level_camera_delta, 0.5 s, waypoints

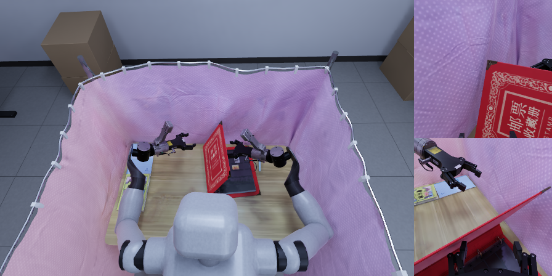R 82 1016 643, -80 40 45, 49 0 87, 71. L -118 1020 700, 79 36 49, 53 -1 -85, 71. Camera 1240, -2 82 57, 100 3 0

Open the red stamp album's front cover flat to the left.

R390495490501499500500 L465490490497497505500
